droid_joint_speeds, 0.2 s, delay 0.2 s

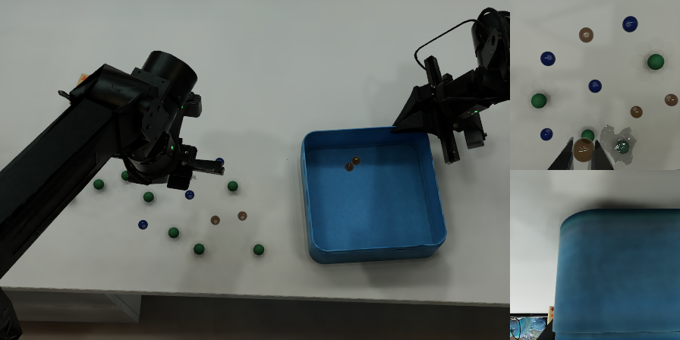R joints -1 137 118 -73 -41 84, 458 -193 56, -5 66 -75, -100 -7 1, 3. L joints -25 111 94 -67 0 -15, 354 139 96, 7 -6 -100, -18 -98 5, 13. Camera 26 0 872, 40 3 -91, 2 -100 -2

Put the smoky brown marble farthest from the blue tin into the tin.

[0.00, 0.00, 0.00, 0.00, 0.00, 0.00, 1.00, -0.27, 0.18, 0.21, 0.15, -0.04, -0.24, 1.00]
